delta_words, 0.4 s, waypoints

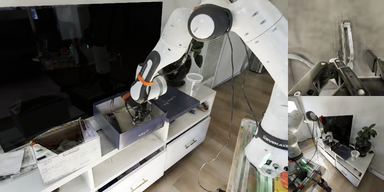R 4 689 875, -7 99 9, -62 -11 78, 43. Camera 918, 2 53 85, 100 -5 0

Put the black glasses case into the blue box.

R right 11 up 102 near 8 tipaway 0 close 1
